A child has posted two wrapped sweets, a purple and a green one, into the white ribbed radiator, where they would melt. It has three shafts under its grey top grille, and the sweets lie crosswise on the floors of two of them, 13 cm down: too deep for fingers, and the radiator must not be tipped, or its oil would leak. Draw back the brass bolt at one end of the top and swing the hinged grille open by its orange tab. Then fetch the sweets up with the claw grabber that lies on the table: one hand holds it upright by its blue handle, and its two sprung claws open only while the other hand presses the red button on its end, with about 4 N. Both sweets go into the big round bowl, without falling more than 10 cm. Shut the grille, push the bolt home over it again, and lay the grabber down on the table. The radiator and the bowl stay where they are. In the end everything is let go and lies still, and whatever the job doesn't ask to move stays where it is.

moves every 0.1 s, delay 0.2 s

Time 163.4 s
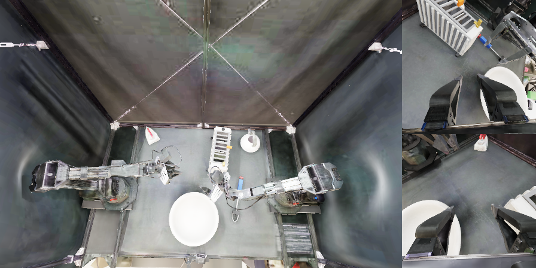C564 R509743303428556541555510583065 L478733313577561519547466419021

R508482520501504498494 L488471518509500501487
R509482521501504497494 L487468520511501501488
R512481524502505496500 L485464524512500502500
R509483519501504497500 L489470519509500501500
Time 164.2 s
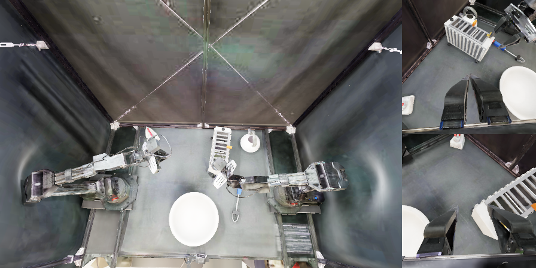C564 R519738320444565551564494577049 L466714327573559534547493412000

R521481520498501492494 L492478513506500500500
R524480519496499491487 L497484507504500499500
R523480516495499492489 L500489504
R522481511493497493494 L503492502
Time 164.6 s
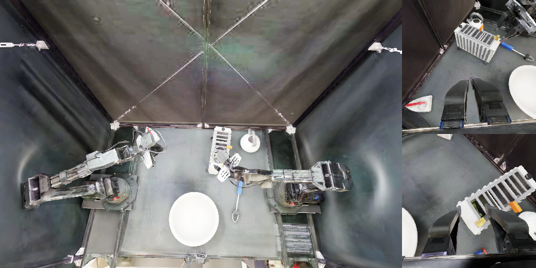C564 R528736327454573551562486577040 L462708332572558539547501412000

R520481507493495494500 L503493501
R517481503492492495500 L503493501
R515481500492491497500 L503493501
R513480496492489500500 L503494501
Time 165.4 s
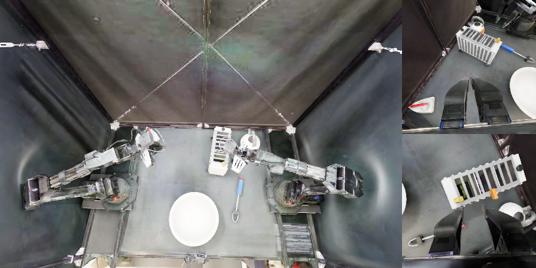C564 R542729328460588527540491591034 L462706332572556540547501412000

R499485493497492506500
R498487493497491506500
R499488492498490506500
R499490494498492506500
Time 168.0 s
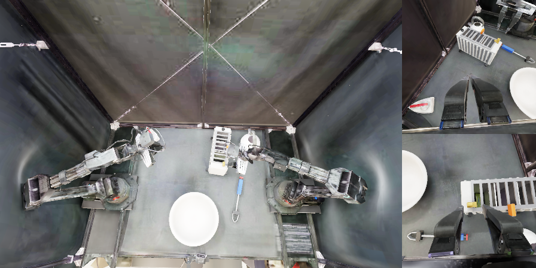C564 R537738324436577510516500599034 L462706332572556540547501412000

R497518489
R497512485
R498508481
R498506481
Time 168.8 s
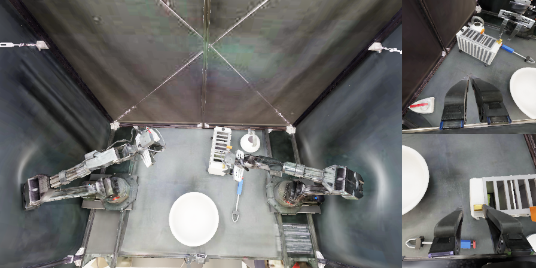C564 R534744317436576510516501599034 L462706332572556540547501412000

R503492498
R504484501
R508479514500500503500
R511477528501500507500
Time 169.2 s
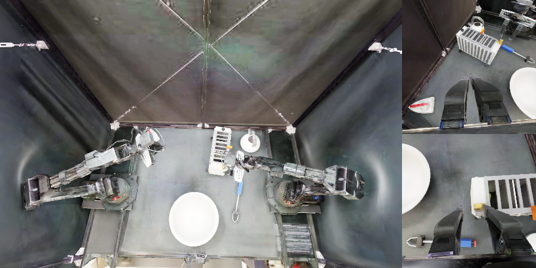C564 R535744317437577509516501599034 L462706332572556540547501412000

R509483527500502506500
R509489529499502508500
R509493530500500509500
R513495539500502511500
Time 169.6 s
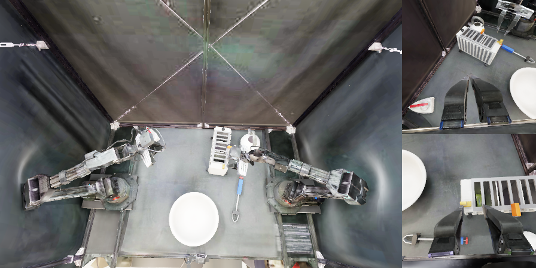C564 R538738324432573510514500599034 L462706332572556540547501412000

R512500527498503507500
R509504522497502506500
R507508519497500505500
R508509521497501504500
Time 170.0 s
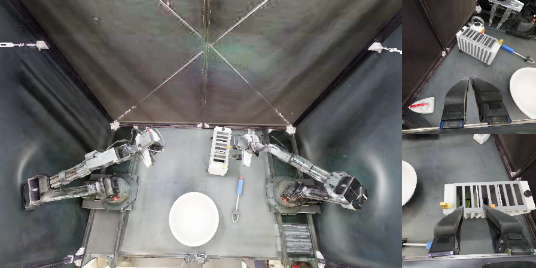C564 R542735336424564512514498599034 L462706332572556540547501412000

R508509518496502504500
R506508513497501503500
R504507507497500502500
R503508505497500501500
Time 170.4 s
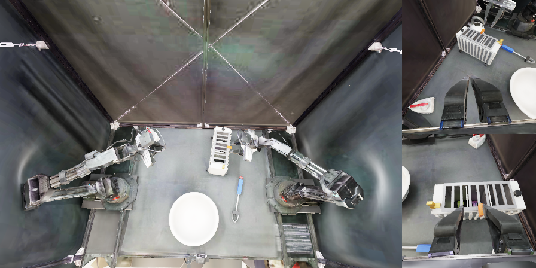C564 R545736343421560513516498599034 L462706332572556540547501412000

R502509504
R502509505
R502509505
R502508505
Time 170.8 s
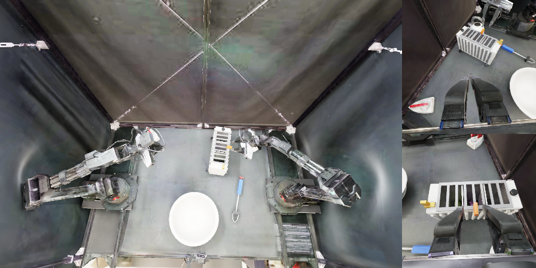C564 R546737346420559513516499599034 L462706332572556540547501412000

R502506505
R501504503
R499502501
R498501500
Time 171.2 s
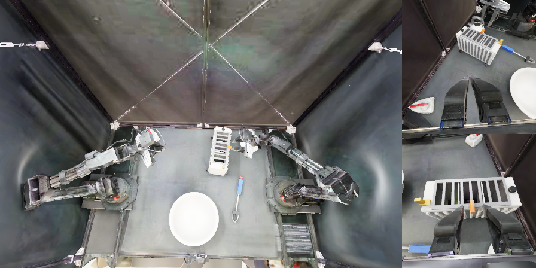C564 R547739348421560513516500599034 L462706332572556540547501412000

hold
hold
hold
hold
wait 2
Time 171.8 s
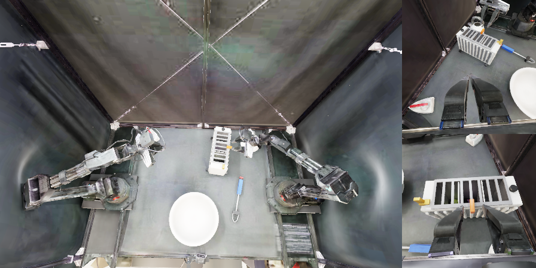C564 R547740348421560512516501599034 L462706332572556540547501412000

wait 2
R500504500
R499507500
R499514500500499501493
R499520499499499500493
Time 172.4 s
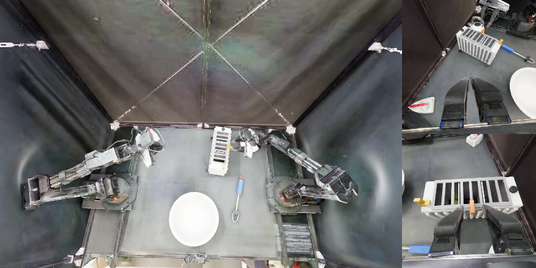C564 R546740348420559512515501599034 L462706332572556540547501412000

R500520497498500500495
R501516497
R501512496499500499481
R502508496499500499481
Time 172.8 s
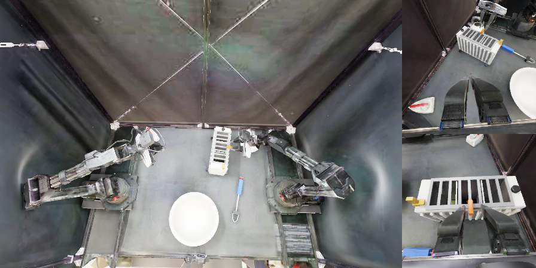C564 R545744350419558512515500599027 L462706332572556540547501412000

R502506495499500499490
R503505498
R503505498
R503506498
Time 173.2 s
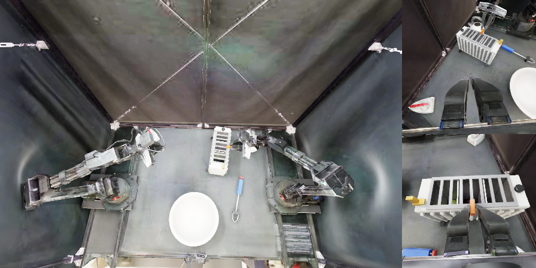C564 R545745349419558511514501599010 L462706332572556540547501412000

R503505498
R503506498
R503504498
R503503498499501497500
R501494498498501493500
R499486499499500490500
R494475500500499485500
R490466501500498483500
R482461502501498481500
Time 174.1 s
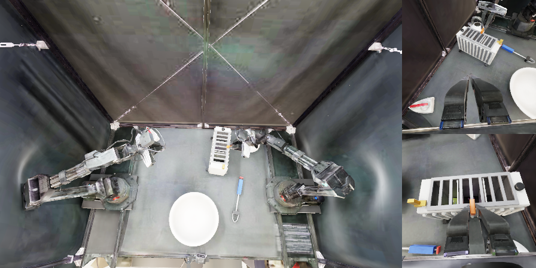C564 R544742349426567509516505599010 L462706332572556540547501412000

R477463503502497480500
R472471504501497479500
R468474504501497480500
R464480505500497480500
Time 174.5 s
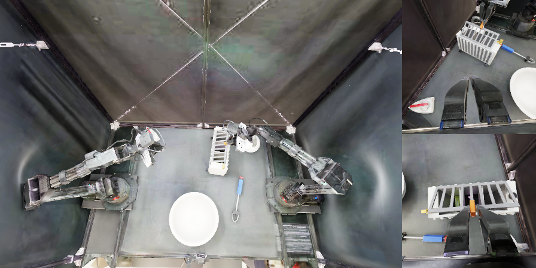C564 R537731350444583506517505599010 L462706332572556540547501412000

R461486505500498480500
R461494504500498481500
R463499504500498482500
R469504504500498484500
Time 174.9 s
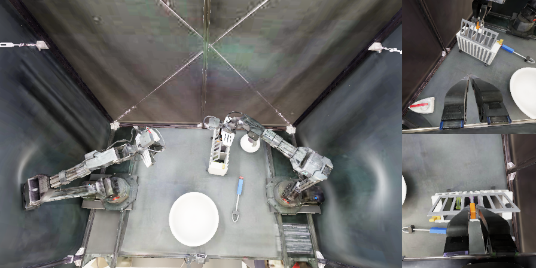C564 R524726352465594502516503599010 L462706332572556540547501412000

R473506503499499485500
R482506502500500489500
R488504502500500492500
R494502501501500495500
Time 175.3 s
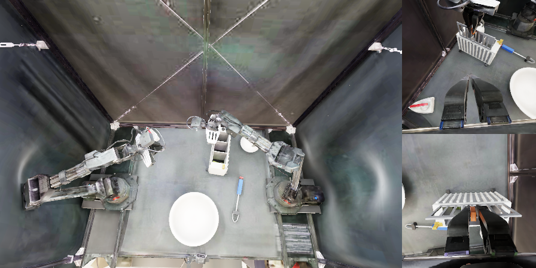C564 R513728353482598500515503599009 L462706332572556540547501412000

hold
R501498500502500499506
R502498499501500500507
R502496499501500500505
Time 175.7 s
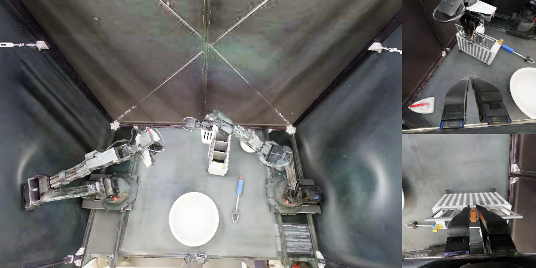C564 R511729354487599499515503599010 L462706332572556540547501412000

R501495499
R501495499
R500495499
R500491498501500501511
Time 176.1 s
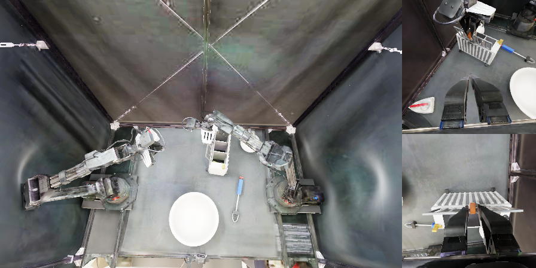C564 R512730354487599500515502599015 L462706332572556540547501412000

R500487498501500501511
R500475498501500501514
R499465499501500502508
R498469500500500501505
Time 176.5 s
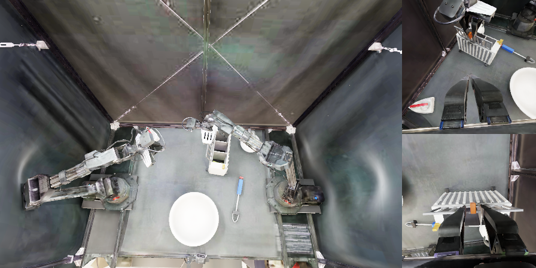C564 R512728354488599500515502599027 L462706332572556540547501412000

R497479501
R497491501
R498498500
R498501500
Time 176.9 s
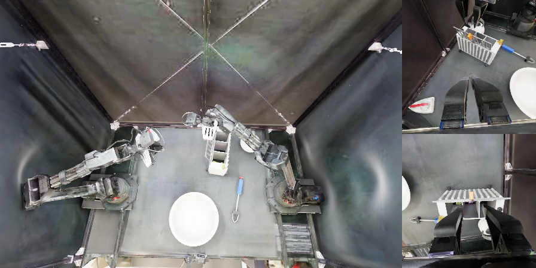C564 R512717353487599501515501599033 L462706332572556540547501412000

R498502500
R497503500
R497503500
R498502501
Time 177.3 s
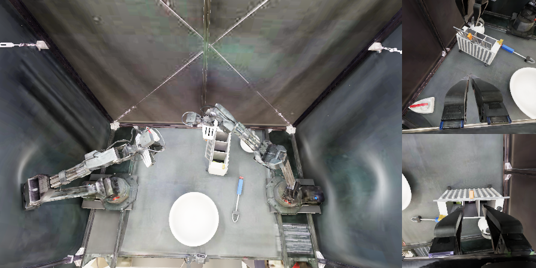C564 R512717353487599501515501599033 L462706332572556540547501412000

hold
hold
hold
hold
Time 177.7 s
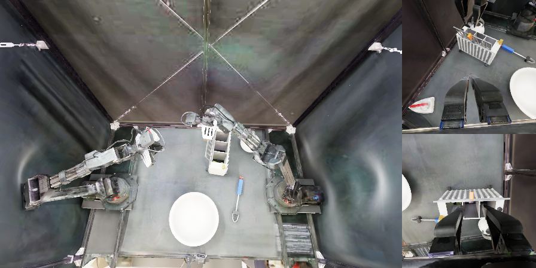C564 R512717354487599500515502599033 L462706332572556540547501412000

R500500497499502500500
R501500494498505500500
R502501487496511500500
R504500480495515500500
R507494474494518500500
R510491471494519500500
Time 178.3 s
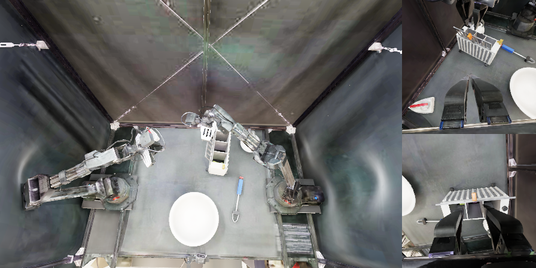C564 R512720352488599498525505597033 L462706332572556540547501412000

R512492471494520500500
R514493471494520500500
R516494471494520499506
R518495471494520498506
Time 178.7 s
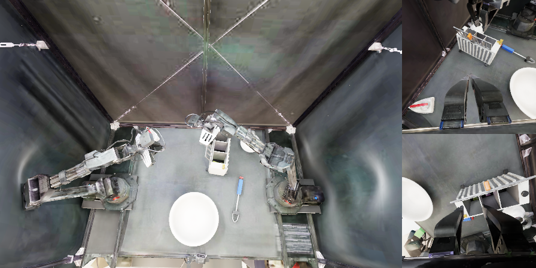C564 R514719343488599493548512587033 L462706332572556540547501412000

R520497470494520498500
R522499470494520498500
R524507470494520498500
R525514470494520497500
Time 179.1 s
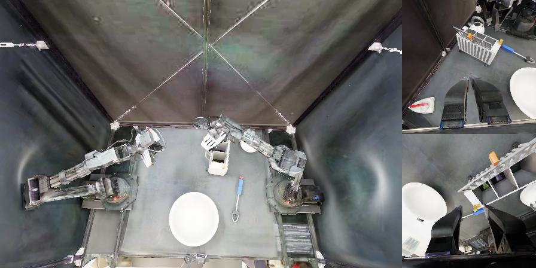C564 R520719332489599487572517567039 L462706332572556540547501412000

R525521472495519497500
R525525473495517497500
R520521480496512497500
R520521481497513497500
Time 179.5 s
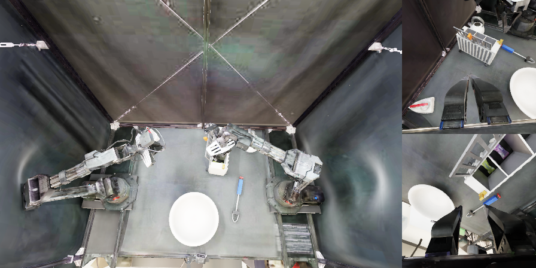C564 R528725323489598483587518546039 L462706332572556540547501412000

R523525479496515496500
R521521481497513497500
R522523481497512496500
R524526480497513496500
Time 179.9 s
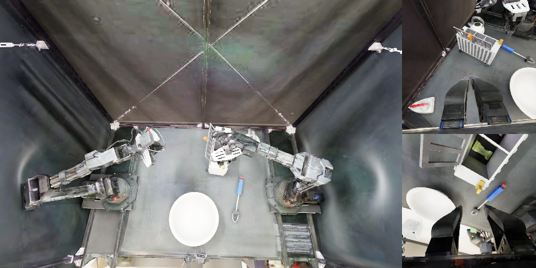C564 R533732317489598481594516531039 L462706332572556540547501412000

R523525481497512496500
R524525482497513496500
R527527481496514495500
R526527482496513495500
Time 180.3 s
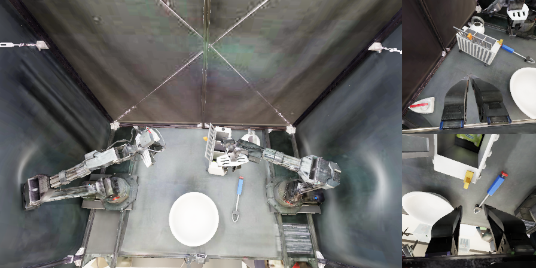C564 R541740310490597479598513513039 L462706332572556540547501412000

R527528482497513495500
R527528482497513495500
R526527483497512495500
R519519488498508496500
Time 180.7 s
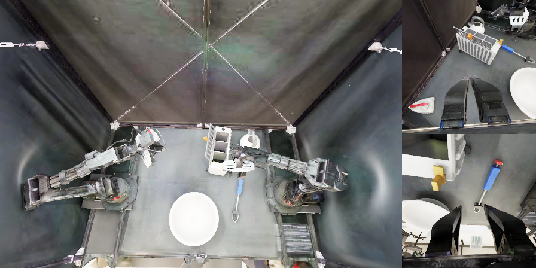C564 R549748305491597477600508495039 L462706332572556540547501412000

R517517490499507496500
R517516490499506496500
R517517491498506496500
R515515492498505497500
